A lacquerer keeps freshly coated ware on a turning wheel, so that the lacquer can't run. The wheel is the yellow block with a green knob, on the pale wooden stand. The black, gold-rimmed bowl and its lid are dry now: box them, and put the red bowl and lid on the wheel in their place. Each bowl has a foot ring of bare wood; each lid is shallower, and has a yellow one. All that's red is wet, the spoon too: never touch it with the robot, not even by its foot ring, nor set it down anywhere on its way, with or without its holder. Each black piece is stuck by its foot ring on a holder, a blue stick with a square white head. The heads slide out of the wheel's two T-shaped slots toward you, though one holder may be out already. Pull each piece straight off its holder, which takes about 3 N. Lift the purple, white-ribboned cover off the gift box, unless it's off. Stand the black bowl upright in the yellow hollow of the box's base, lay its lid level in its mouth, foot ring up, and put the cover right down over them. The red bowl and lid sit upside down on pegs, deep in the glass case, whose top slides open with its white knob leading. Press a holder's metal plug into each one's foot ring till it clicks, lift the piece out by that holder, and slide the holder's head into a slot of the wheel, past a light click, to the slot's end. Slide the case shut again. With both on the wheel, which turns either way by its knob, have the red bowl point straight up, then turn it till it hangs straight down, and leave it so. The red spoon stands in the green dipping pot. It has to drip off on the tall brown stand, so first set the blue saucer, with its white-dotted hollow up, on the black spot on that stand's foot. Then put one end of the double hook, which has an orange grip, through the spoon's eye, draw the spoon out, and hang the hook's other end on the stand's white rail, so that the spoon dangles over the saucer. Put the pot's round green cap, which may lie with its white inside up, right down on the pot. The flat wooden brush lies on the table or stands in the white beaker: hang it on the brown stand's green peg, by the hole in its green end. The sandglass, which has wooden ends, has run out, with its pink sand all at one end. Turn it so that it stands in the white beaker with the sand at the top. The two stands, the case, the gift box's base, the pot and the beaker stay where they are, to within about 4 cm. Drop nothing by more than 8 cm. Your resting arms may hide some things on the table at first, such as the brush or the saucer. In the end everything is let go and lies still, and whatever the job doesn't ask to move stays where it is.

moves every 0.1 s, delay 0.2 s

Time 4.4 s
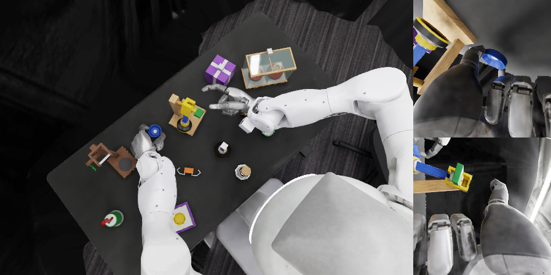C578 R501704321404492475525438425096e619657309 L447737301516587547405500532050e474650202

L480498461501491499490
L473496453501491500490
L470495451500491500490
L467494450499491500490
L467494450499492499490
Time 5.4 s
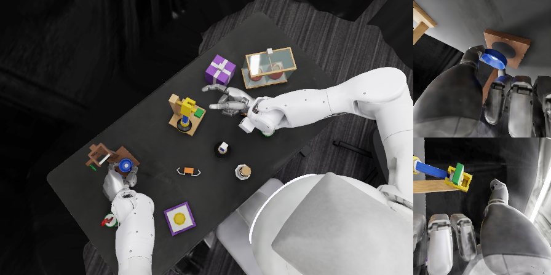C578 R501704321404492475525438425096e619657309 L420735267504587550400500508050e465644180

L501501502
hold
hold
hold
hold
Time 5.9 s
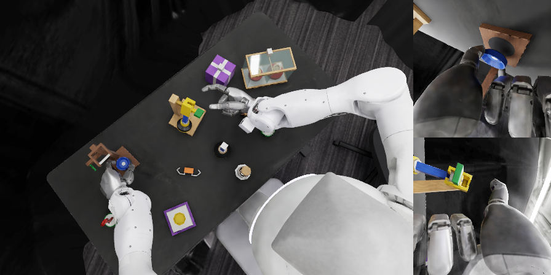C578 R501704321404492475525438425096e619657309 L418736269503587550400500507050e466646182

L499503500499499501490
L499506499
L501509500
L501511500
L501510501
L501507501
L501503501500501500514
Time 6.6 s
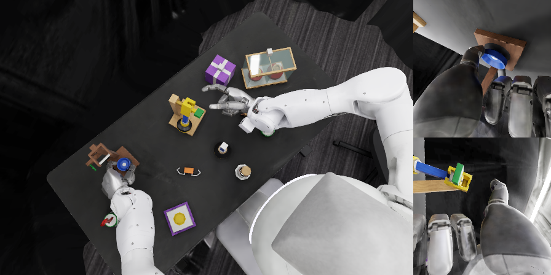C578 R501704321404492475525438425096e619657309 L418740269502587549400499507050e467648184

L500501500500500500509
hold
hold
hold
hold
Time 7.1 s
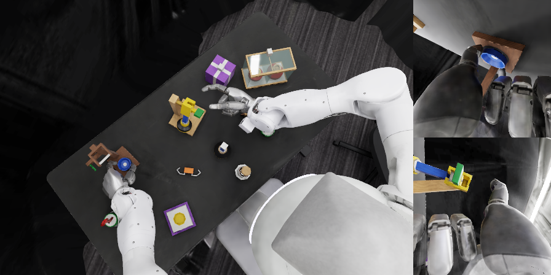C578 R501704321404492475525438425096e619657309 L418741269502587549400499507055e467650184

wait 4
R503500503502499497500 L500499499500500500518
R506500505504498494500 L500498499500500500518
R514499513509496487491 L499493497500500501510
R520499518513494481491 L500490495
R525498524516494478489 L498484490
R528498525517493477493 L498479487
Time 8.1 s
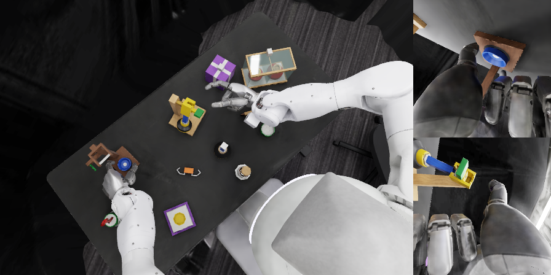C578 R506704324405509470520442421089e622650311 L418739268502587549400498507072e467648183

R534498531517493477490 L498482490
R539498535517493477493 L499487493
R543498539516493478490 L499494496
R545498542516493478493 L499498498
R546498542516494478490
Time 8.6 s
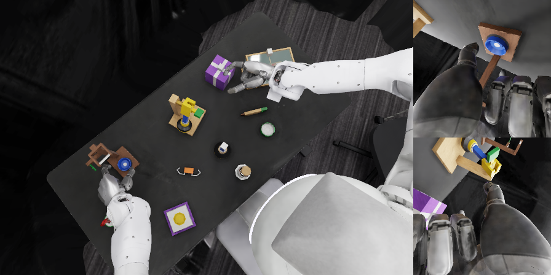C578 R526704342428561469511466407067e632632312 L418731264501587549400498507072e465641177

R546497541515494478493
R546498541515494478490
R546498541515493479494e509495496
R543498538514494481492e506497497
R540499535513495482495
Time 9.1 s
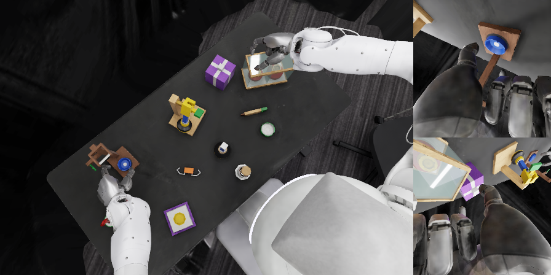C578 R548703363459590483514488402050e638625310 L418731263502587549400498507072e464641176

R526499523508496487500
R515499514505498492500
R507499506502499497500
R502500502
hold
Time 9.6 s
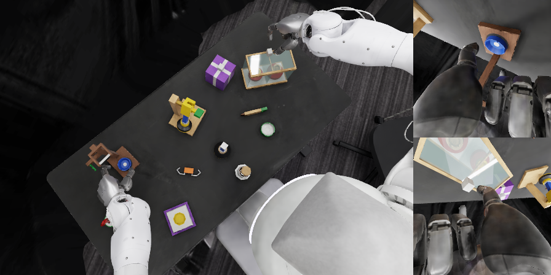C578 R563702376483598497520500402043e640623309 L418731263502587549400498507072e464641176

hold
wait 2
R499505499
R498511499
R496518499
R495523499
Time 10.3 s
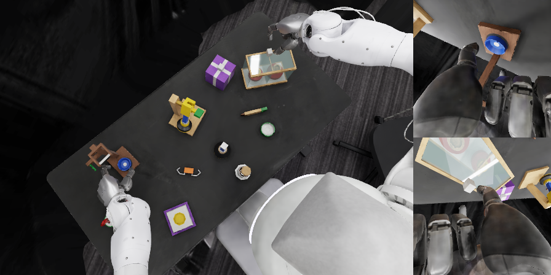C578 R563704376483599497520500402043e639624310 L418731263502587549400498507072e464641176

R496519499
R497513500
R498507500501500500484
R499504500501500500484
R500502500500501500478
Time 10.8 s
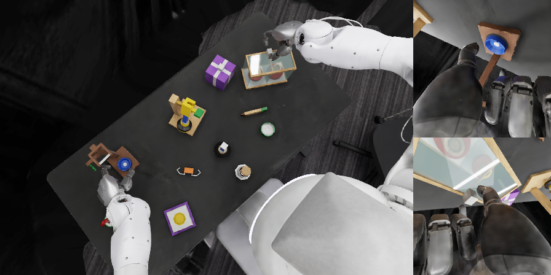C578 R561712376483599497520500402038e634626311 L418731263502587549400498507072e464641176

R500501500500501500484
R500500501500500500490
R501500501500500500490
R501500500500500500490
hold
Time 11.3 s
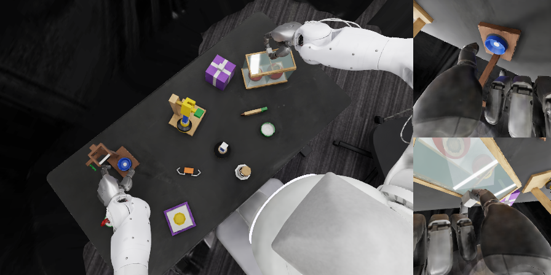C578 R561713376483598497519501402021e633626312 L418731263502587549400498507072e464641176

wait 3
R499500506
R498500512
R495500520
R494500527
R494500529
R494500529
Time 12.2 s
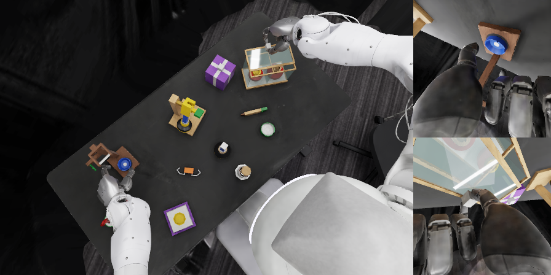C578 R560713383483598497519501402021e628628313 L418731263502587549400498507072e464641176

R493500526
R493500524
R495500515
R496501508
R498500503500500500514
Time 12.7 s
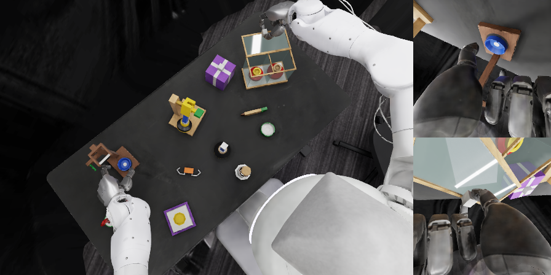C578 R557713397483599497519501402021e615634314 L418731263502587549400498507072e464641176

R498500500500500500509
hold
hold
hold
hold
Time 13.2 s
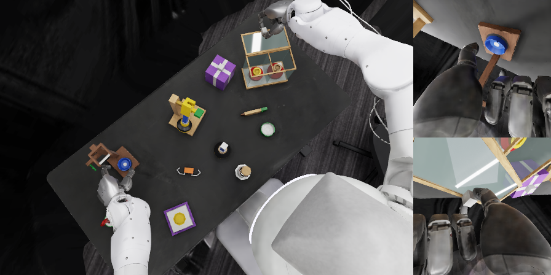C578 R557713398483599498519501402027e612635314 L418731263502587549400498507072e464641176

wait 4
R500499500500500500513
R501497500500500500513
R502491501500500500507
R503485501
R504477500
R505472499
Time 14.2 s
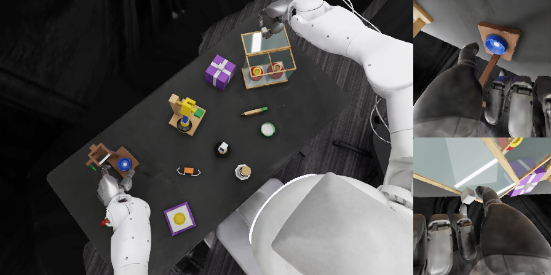C578 R557711398483598497519500402038e614634314 L418731263502587549400498507072e464641176

R496483478499495502500
R486496455498491504500
R482501448498491504500
R481502447498491504500
R481502447498490504500
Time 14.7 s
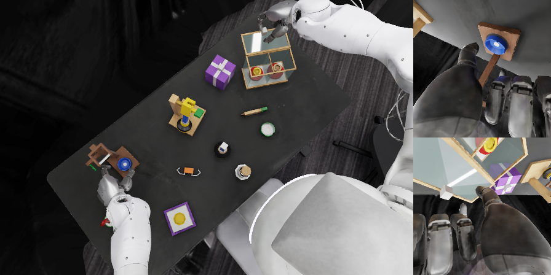C578 R553703385480598493528499404038e625625313 L418731263502587549400498507072e464641176

R481502446498490505500
R481502446497491505500
R481502446497491504500
R480502446498490504500
R480503446498490505500
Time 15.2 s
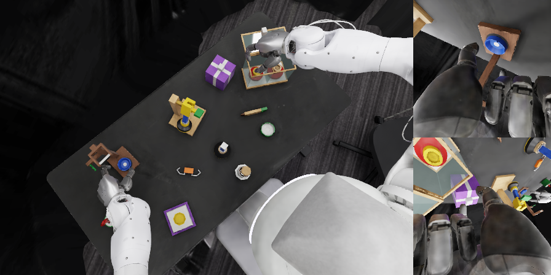C578 R542705355474595484545497411038e634624311 L418731263502587549400498507072e464641176

R481503446498490505500
R481503445497490504500
R480503445497490504500
R479503445498490505500
R479503445498490505500
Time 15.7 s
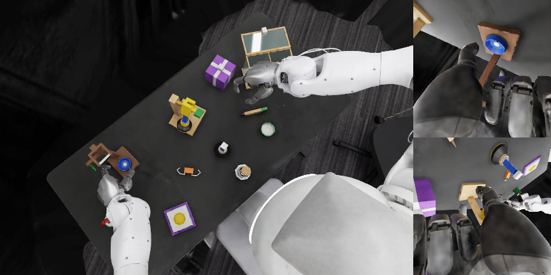C578 R532706325471592474562497422038e633624312 L418731263502587549400498507072e464641176

R480502445497490504500
R482502449497491504500
R483502454498492504500
R488502468499494503500
R493501480499496502500
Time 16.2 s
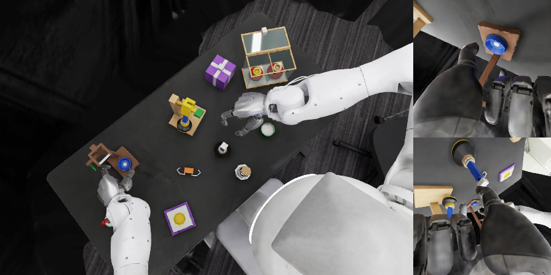C578 R521708296469588464575499434038e625626313 L418731263502587549400498507072e464641176

R497500491
R499500498
hold
hold
R497504499
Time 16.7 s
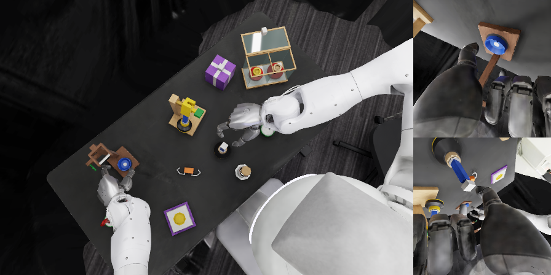C578 R519708289469587461578500438038e621628314 L418731263502587549400498507072e464641176

R495509497
R494515493
R493519491
R494516493
R496512495
R497507497501499500485
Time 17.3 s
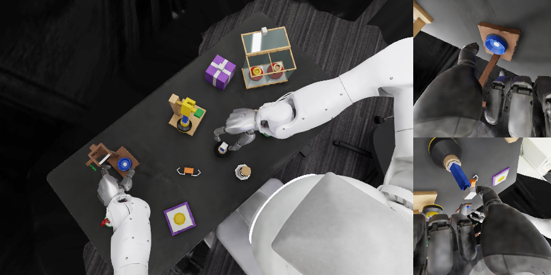C578 R516715286469587461578500438038e616631314 L418731263502587549400498507072e464641176

R498503498501499500485
R499501500500500500478
R500501501500501500485
R500500500500500500490
R501500500500500500490
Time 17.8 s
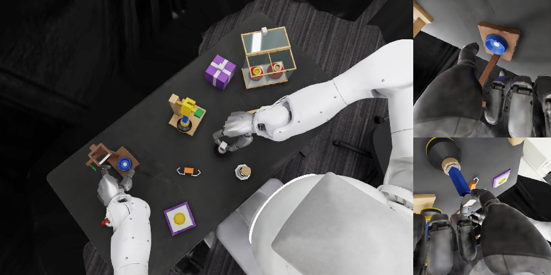C578 R515717285469587461579501439020e613632314 L418731263502587549400498507072e464641176

R501501500500500500490
R500496500
R500490500
R500482500
R500478500
R500481501
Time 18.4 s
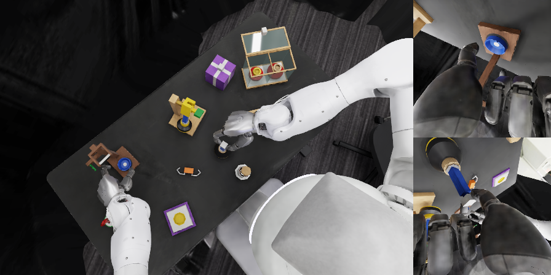C578 R515715285469587461579501438020e614631314 L418731263502587549400498507072e464641176

R500487501
R500493500
R500498500
hold
hold
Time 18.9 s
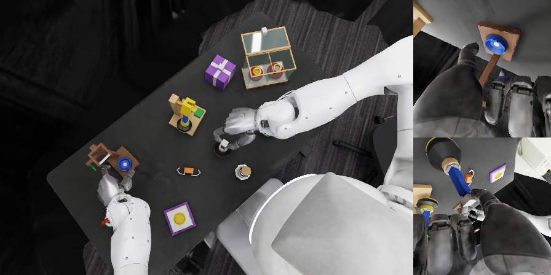C578 R515708285469587461579501438020e617628314 L418731263502587549400498507072e464641176

R499498500497501501490 L505496499502501498500
R498496499493501503490 L511492498504502497500
R495492499485502507490 L524481494509504495505
R494488500479504510490 L535472492514506493505
R493486500476505512490 L539467490517507491507
R492486499474505513490 L544464489518508490505
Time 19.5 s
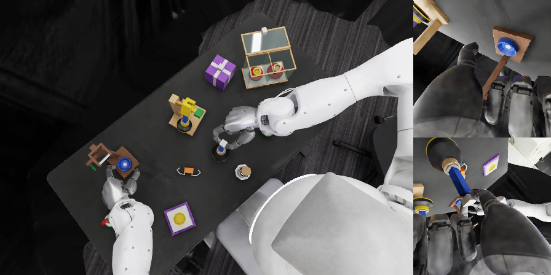C578 R514705284462577448577496437020e619631314 L426726262510581557401503512075e464639168

R492486499473505513490 L545463488518507490506
R492485499473505514490 L545464488518507490505
R493486499473504514490 L544464488518508490507
R493486498473504513490 L545464488518508489505
R492486498473504512490 L546465488517508489506
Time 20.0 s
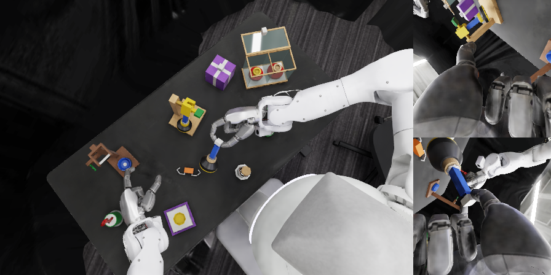C578 R509697284442531425574482435020e622643313 L451706256533554577406514530084e467636146

R492486497473504513490 L546465488517508490505
R492486497473505513490e499538487 L542468490517507491506
R492486497473505513490e503545481 L539470490515506491500
R493487499475504512490 L528480493510505493500
R494487498477504512490 L516488496506503496500
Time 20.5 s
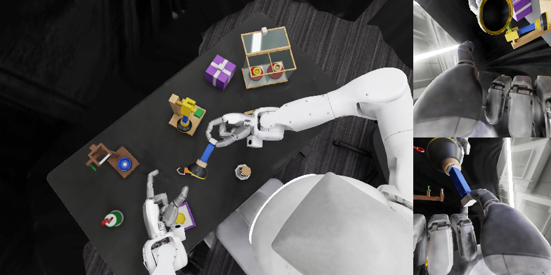C578 R505689283434477428575468442020e620659308 L475687250552520583414518548092e473637134

R496491499484503508490e503533477 L507494498503501498500
R498496499490501505490 L502498499
R498498500495501502490
hold
hold
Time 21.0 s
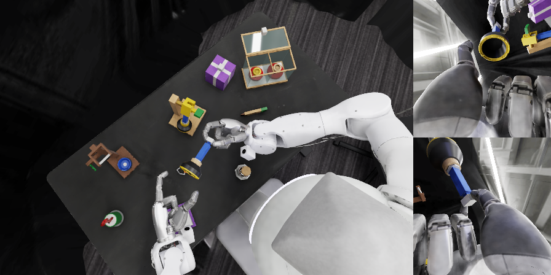C578 R502685283437447443577462449020e621675299 L481683249555510583417519553093e474638132

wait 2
L503501505
L506502510
L510502516
L512502520
L511502516
